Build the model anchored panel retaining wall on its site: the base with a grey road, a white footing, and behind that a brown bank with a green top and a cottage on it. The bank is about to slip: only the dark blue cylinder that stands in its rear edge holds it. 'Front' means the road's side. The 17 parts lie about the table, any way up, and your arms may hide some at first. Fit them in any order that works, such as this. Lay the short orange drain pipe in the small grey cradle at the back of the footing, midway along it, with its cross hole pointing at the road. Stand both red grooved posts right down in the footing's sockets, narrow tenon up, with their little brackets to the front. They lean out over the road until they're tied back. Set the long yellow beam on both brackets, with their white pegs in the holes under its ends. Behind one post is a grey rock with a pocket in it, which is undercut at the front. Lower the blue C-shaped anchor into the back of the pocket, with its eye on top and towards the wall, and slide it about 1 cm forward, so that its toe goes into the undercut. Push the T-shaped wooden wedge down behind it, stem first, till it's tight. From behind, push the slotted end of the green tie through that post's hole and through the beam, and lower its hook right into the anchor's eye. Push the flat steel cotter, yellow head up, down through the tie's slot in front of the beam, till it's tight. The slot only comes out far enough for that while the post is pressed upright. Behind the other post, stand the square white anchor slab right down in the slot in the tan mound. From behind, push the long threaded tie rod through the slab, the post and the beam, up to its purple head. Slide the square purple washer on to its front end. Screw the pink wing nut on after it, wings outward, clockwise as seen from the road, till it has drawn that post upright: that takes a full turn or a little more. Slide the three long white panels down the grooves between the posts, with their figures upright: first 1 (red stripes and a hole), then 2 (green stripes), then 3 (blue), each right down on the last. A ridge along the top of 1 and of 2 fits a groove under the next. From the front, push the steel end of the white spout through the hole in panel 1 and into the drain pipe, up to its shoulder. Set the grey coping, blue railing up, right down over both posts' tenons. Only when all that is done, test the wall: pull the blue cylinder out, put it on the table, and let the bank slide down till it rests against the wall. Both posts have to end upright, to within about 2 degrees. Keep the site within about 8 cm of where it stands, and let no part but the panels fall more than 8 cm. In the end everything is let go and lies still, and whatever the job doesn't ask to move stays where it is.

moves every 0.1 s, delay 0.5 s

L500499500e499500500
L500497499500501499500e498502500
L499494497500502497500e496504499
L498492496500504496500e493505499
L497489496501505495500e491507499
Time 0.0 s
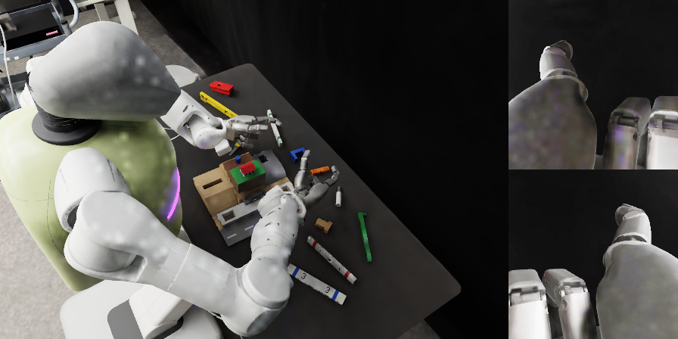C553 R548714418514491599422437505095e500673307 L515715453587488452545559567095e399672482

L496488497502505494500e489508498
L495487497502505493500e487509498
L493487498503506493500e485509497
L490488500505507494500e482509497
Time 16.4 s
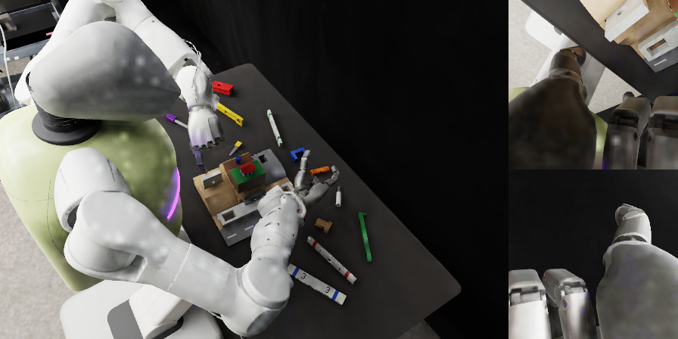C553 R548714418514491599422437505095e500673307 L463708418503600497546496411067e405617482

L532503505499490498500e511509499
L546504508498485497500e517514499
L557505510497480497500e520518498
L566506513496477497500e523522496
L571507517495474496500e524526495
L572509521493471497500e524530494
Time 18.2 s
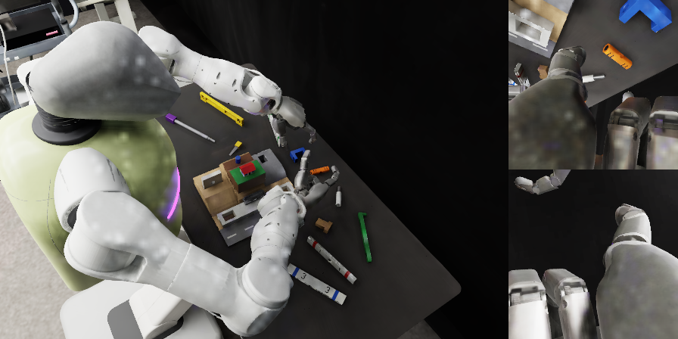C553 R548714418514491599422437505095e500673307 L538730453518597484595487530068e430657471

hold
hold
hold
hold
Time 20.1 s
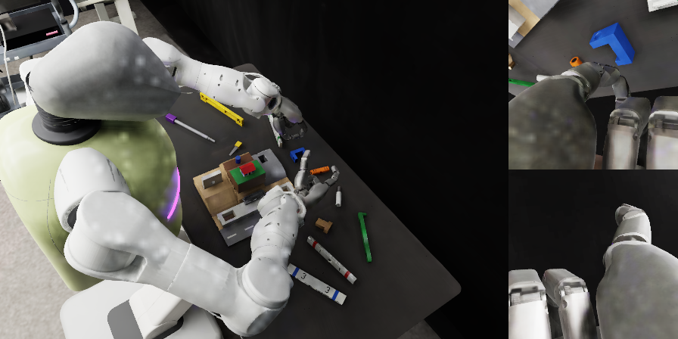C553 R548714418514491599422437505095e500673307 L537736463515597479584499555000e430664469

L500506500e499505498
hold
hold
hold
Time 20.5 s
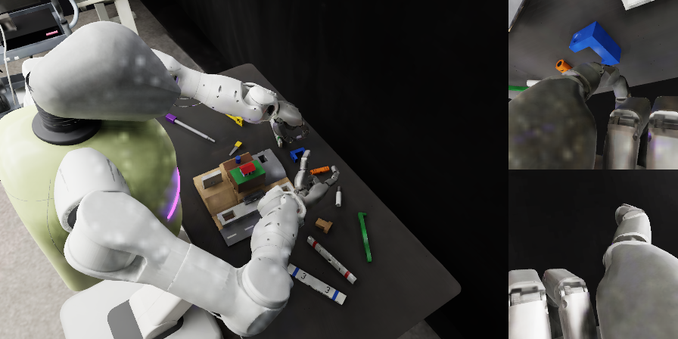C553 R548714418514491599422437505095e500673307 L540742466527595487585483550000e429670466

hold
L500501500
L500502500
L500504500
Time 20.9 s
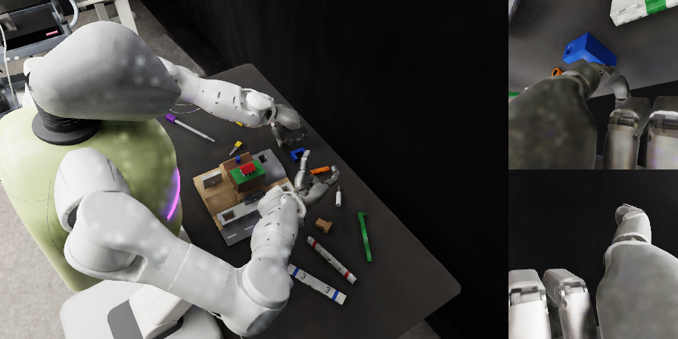C553 R548714418514491599422437505095e500673307 L540745466530595489585479548000e428673465

L500504500
L500503499
L500503499
L500504500
L500504500
L500504499
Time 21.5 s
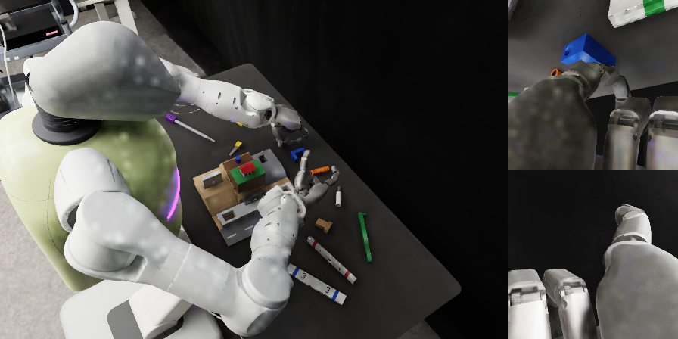C553 R548714418514491599422437505095e500673307 L541746466530595489585479548000e429674464

L499503500
L499503500
L500504500
L500505500
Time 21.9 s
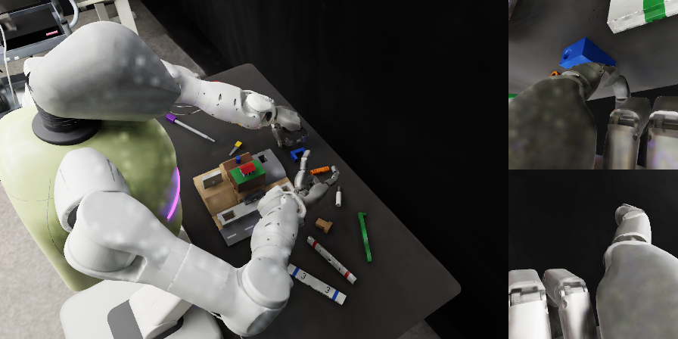C553 R548714418514491599422437505095e500673307 L541747466530595489585479548000e429674464

L500504499
L500503499
L500503500
L499504500
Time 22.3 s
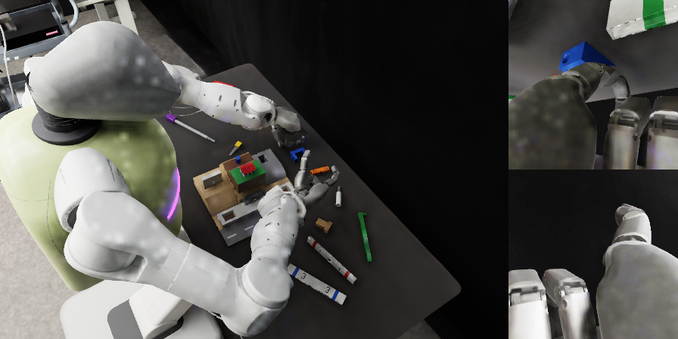C553 R548714418514491599422437505095e500673307 L541748466530595489585479548000e429675463

L500504500
L500504500
L500503499
L500503499
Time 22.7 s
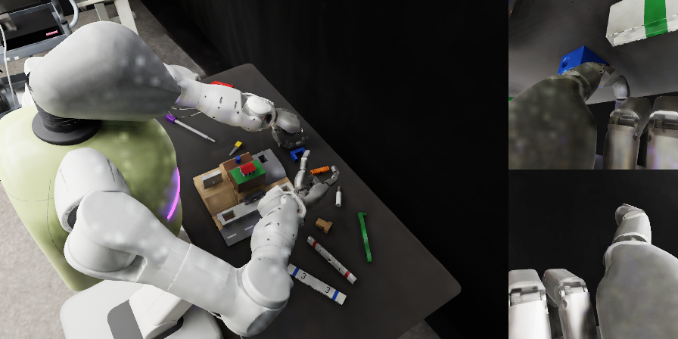C553 R548714418514491599422437505095e500673307 L541750466530595489585479548000e430676462

L500504500
L499504500
L499504499
L500503500
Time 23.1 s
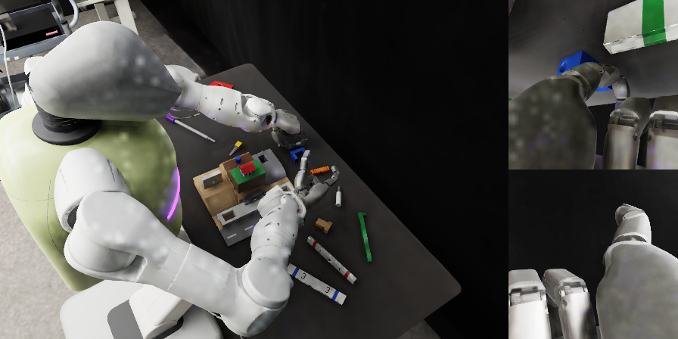C553 R548714418514491599422437505095e500673307 L541751466530595489585479548000e431676460

L500502498
L500501496
L500500496
L500500497
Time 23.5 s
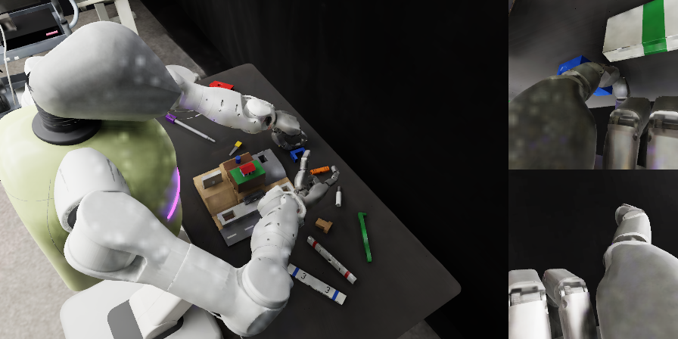C553 R548714418514491599422437505095e500673307 L541752466530595489585479548000e431677459

L500501498
L499501497
L499501497
L499501497
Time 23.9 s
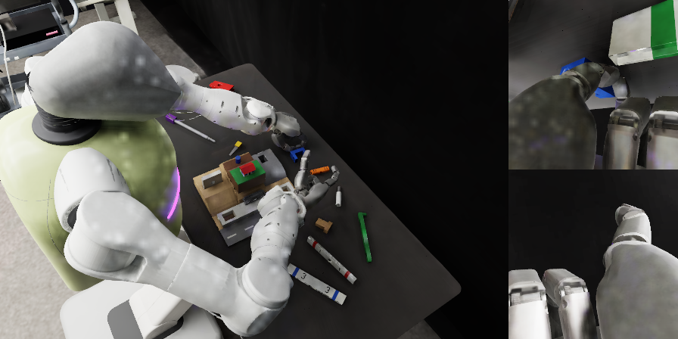C553 R548714418514491599422437505095e500673307 L541753465530595488585479548000e431677459

L500501497
L500501497
L500500497
L499500497
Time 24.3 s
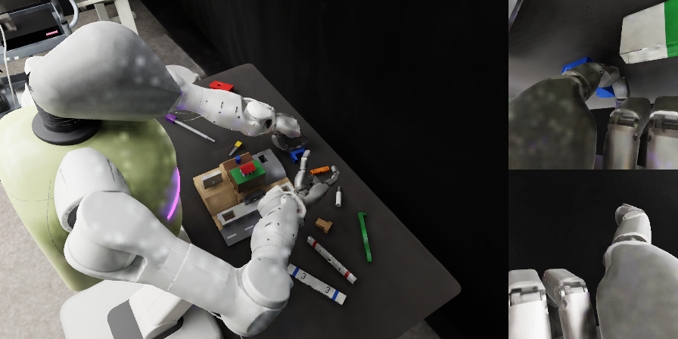C553 R548714418514491599422437505095e500673307 L541753464531595488585478548000e431677459

L499501497
L499501497
L499501497
L500501497
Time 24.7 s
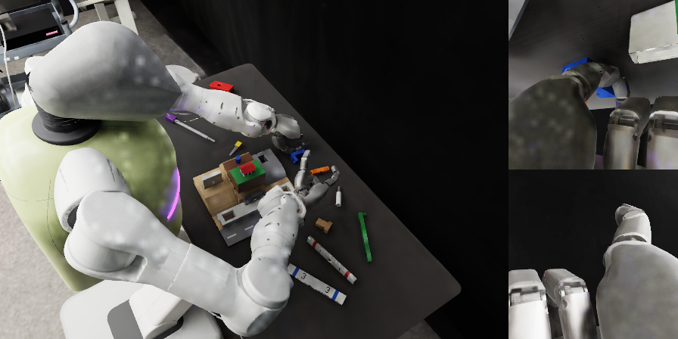C553 R548714418514491599422437505095e500673307 L541753462531594488585478548000e431677459

L500501497
L499501496
L499501496
L499501498
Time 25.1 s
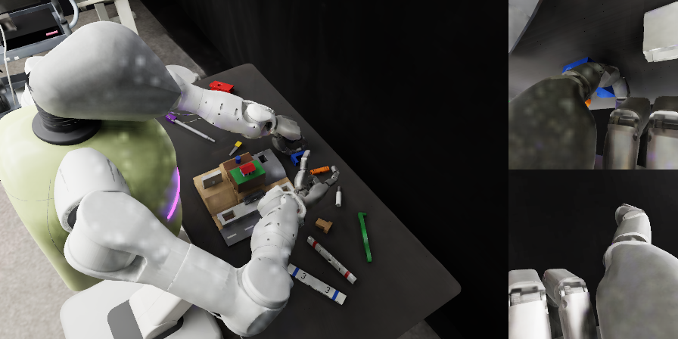C553 R548714418514491599422437505095e500673307 L541753461531594488585478548000e431677459

L500501497
L500501497
L499501496
L499501496
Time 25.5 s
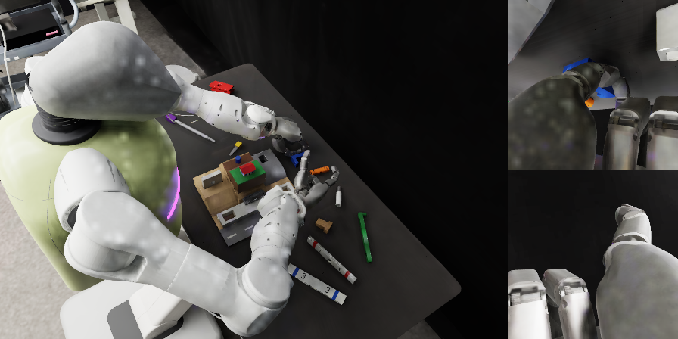C553 R548714418514491599422437505095e500673307 L541753459531594488585478548000e431677459

L499501497
L500500497
L500501497
L499501497
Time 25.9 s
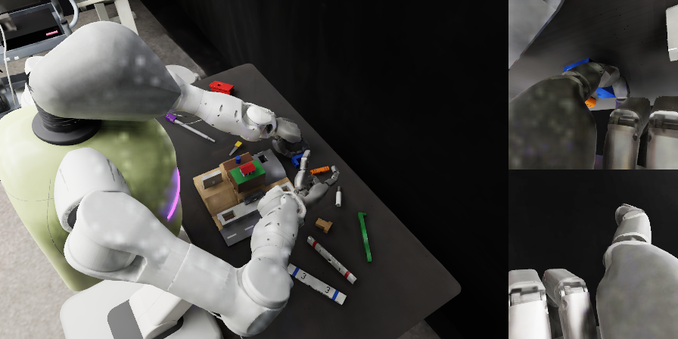C553 R548714418514491599422437505095e500673307 L541753458531594488585478548000e431678459

L499500496
L500500498
L500501497
L499501496
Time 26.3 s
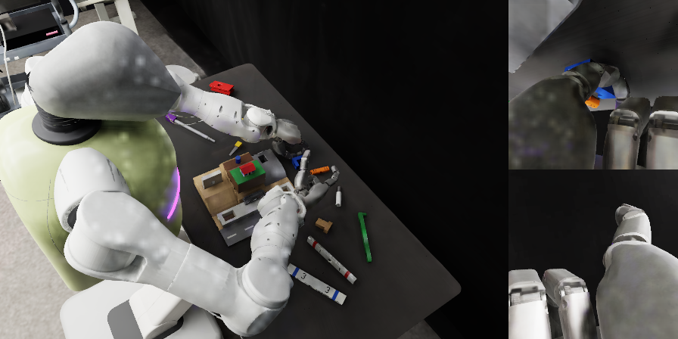C553 R548714418514491599422437505095e500673307 L541753457531595488585478548000e430678459

L499501496
L500501497
L500501497
L499501497
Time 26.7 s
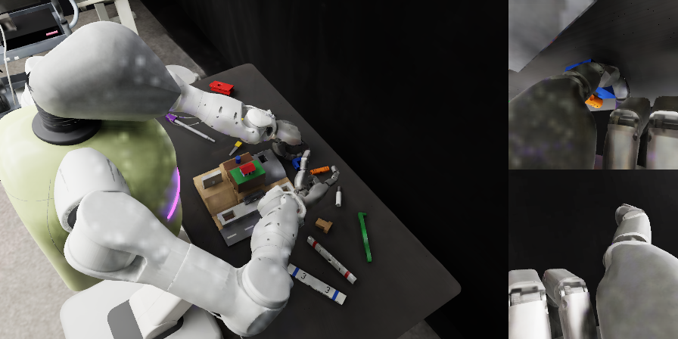C553 R548714418514491599422437505095e500673307 L541753455531595488585478548000e430678459

L499501497
L499501497
L500500496
L500501497
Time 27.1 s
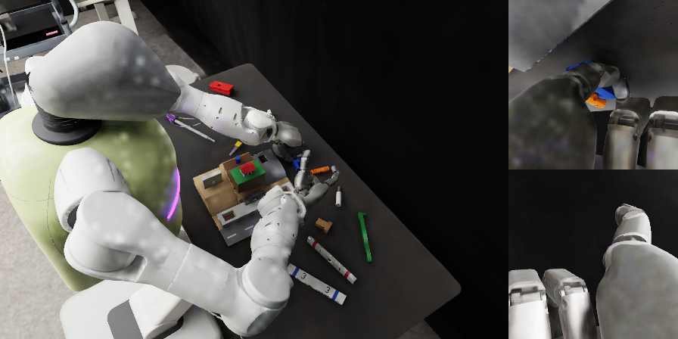C553 R548714418514491599422437505095e500673307 L541753454531595488585478548000e430678459

hold
hold
hold
hold
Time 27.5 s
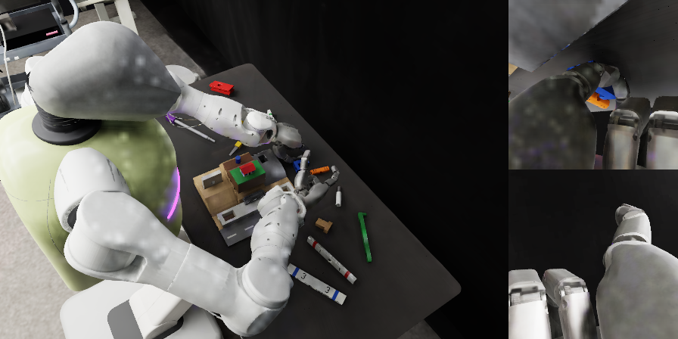C553 R548714418514491599422437505095e500673307 L541753452531595488585478548000e430678459

L499500503
L499500505
L500490503
L500480501
L500475502
L500476502
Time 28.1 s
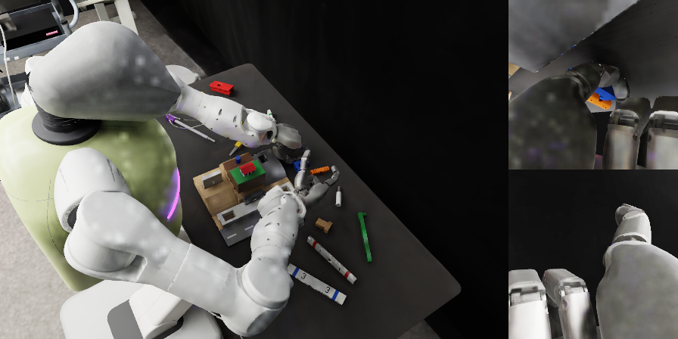C553 R548714418514491599422437505095e500673307 L541753452530595489585479548000e430678459

L501486501
L500496501
hold
hold
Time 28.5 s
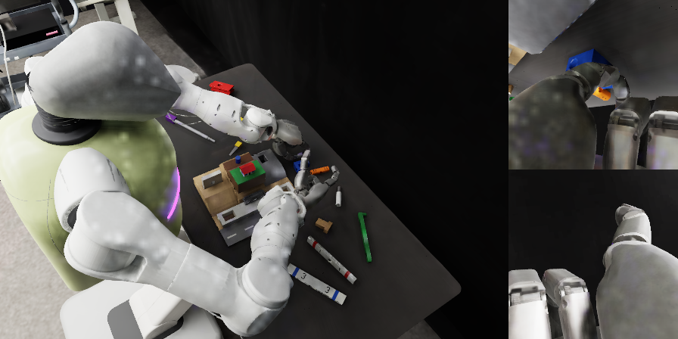C553 R548714418514491599422437505095e500673307 L541748452530595489585479548000e429676462

hold
hold
L494492502501506500500
L487483505503512500500
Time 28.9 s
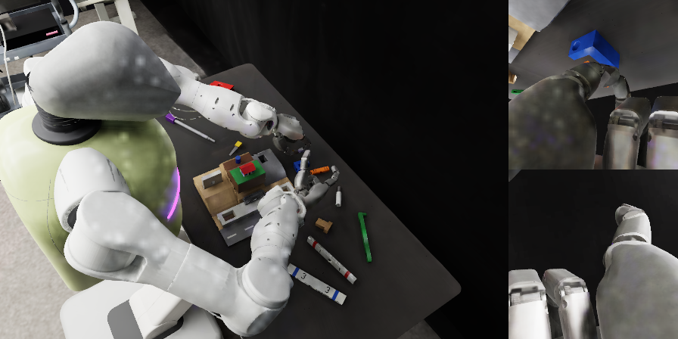C553 R548714418514491599422437505095e500673307 L541743453530595489585478548000e428673465

L485479509504513500500
L485479507504513501500
L491488505502508500500
L498497502
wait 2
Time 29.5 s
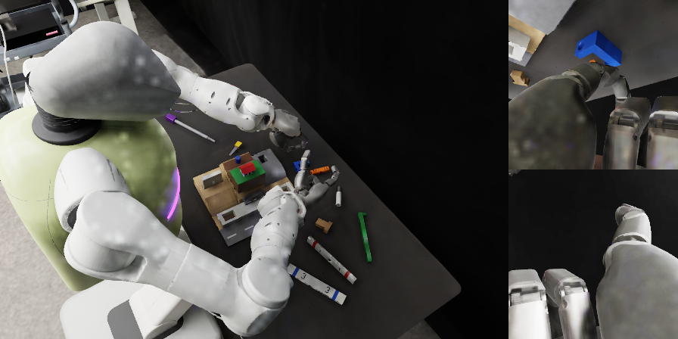C553 R548714418514491599422437505095e500673307 L537738454529595488590478538000e425671470

hold
hold
L500495495501503500500e500497501
L499484480502512498500e500491504
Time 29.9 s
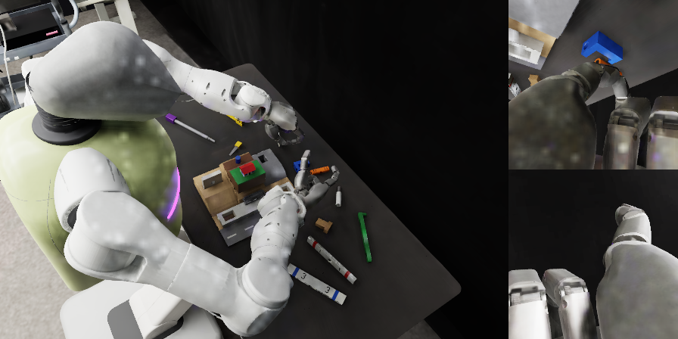C553 R548714418514491599422437505095e500673307 L534734455527595487593477529000e422667474

L495471463504523496500e500482507
L485463450507531495500e499474510
L471461444509538496500e497469511
L456465445511542498500e495467511
L444473452513542500500e493466510
L436481463514541502500e492466509
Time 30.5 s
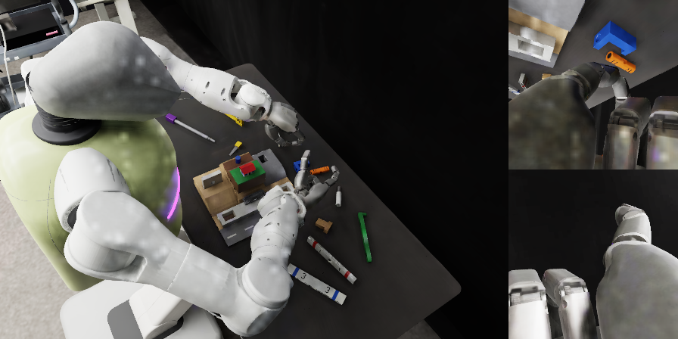C553 R548714418514491599422437505095e500673307 L534730448527595486596475515000e422664475

L434487476514537503500e491469507
L441491487513530503500e490474506
L454495495510523503500e492481504
L472497499506513502500e495488502
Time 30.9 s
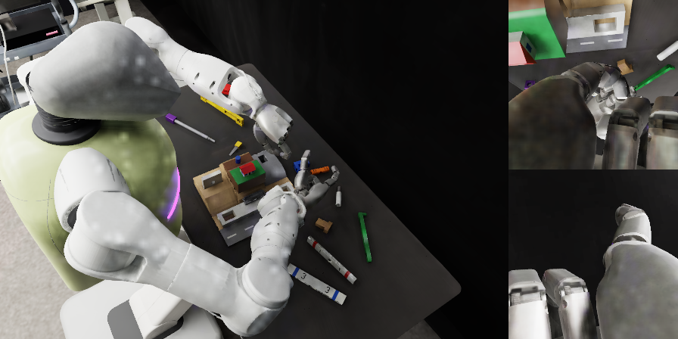C553 R548714418514491599422437505095e500673307 L518715424522596485586473456000e421652479

L490499500502505501500e498495501
hold
hold
hold
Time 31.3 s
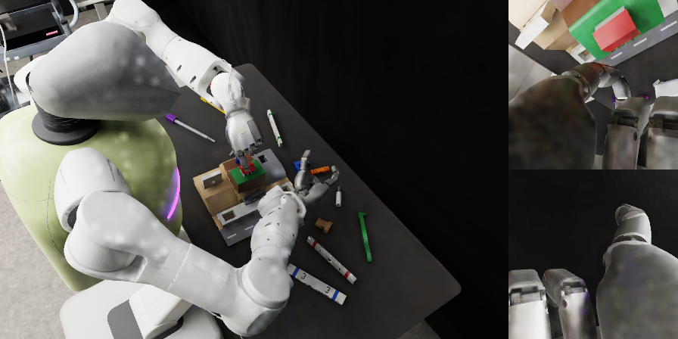C553 R548714418514491599422437505095e500673307 L491711414512599495553489416000e417640482

hold
R500485500500500500477
R500470500500500500477
R502464499500500500491
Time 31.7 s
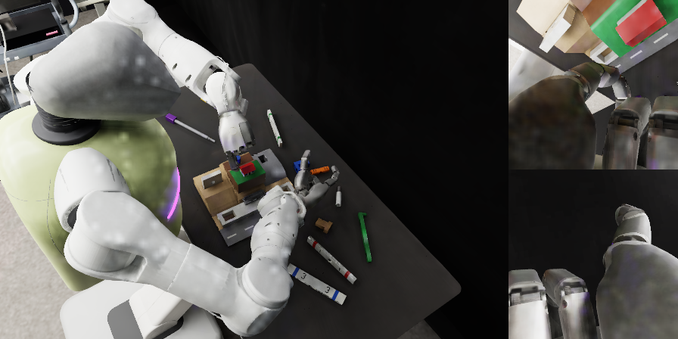C553 R548714418514491599422437505095e500672306 L487710414511599497546493412000e416637482

R501465499
R501480499
R501495499e498502498
hold
hold
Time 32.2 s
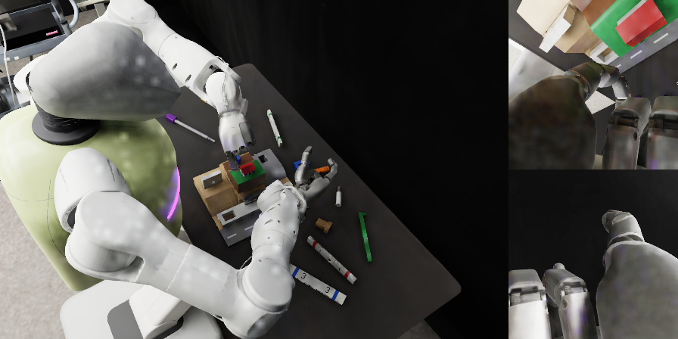C553 R547706419514491599422437505071e501669304 L487710414511599497546493412000e416637482

hold
hold
R500500501e500501501
R498501504499498498500e500502503
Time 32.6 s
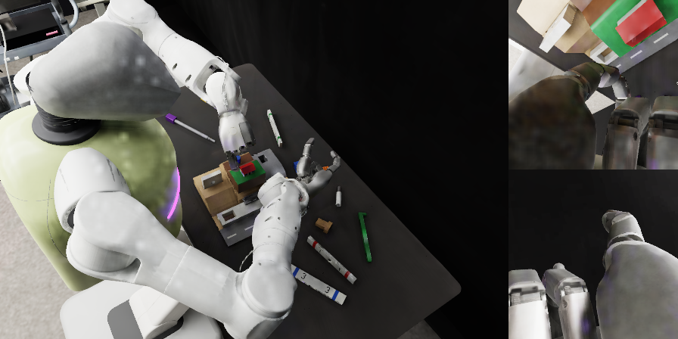C553 R548699418514491599422437505071e501667302 L487710414511599497546493412000e416637482

R496503509498496496500e501502506
R494505513497494495500e501503508
R491506516495492493500e501504510
R490508519494491492500e501505512
R489512521492490491500e501506514
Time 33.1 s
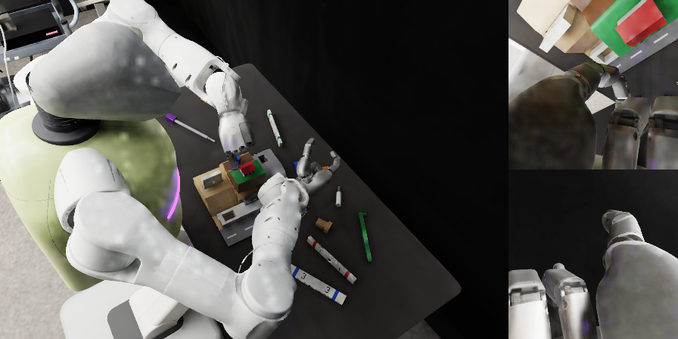C553 R548699419513491599422438505071e501667302 L487710414511599497546493412000e416637482

R487515521491490489500e501507515
R487518521489489488500e501507516
R487522521487489488500e501507518
R488525520486489487500e500507519
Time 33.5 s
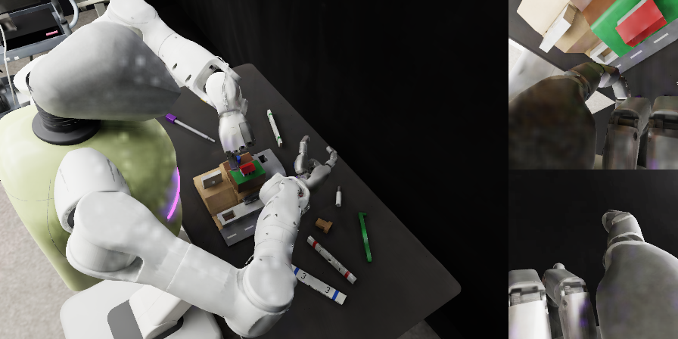C553 R545701424503497600416446501071e501669305 L487710414511599497546493412000e416637482

R489528519485489487500e499507520
R491530516484491486500e499507520
R493531514483492485500e498507520
R497532511483492485500e497507520
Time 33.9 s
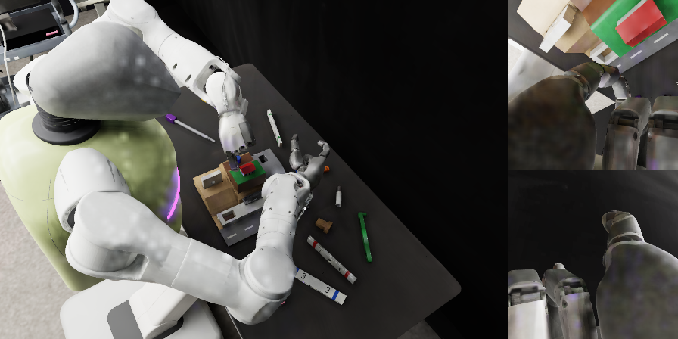C553 R540708433488513598408460494071e502671312 L487710414511599497546493412000e416637482

R500531508483493485500e497507519
R503529506483495485500e496506518
R505526504484496485500e496505518
R507523502485497486500e496505516
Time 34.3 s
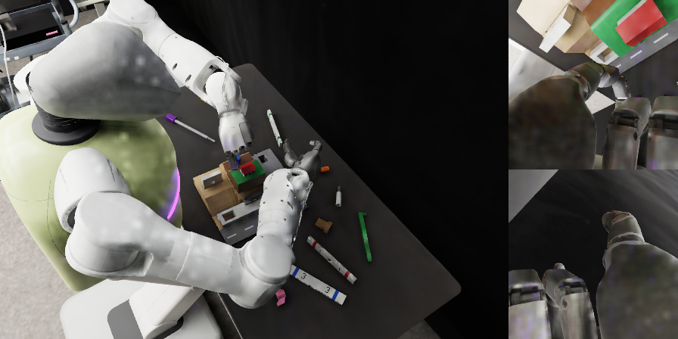C553 R536720440480540590403479488071e501674320 L487710414511599497546493412000e416637482

R508520501486498487500e496504515
R508516501488499488500e496503513
R507513500490499490500e497503511
R506510499492499492500e497502509
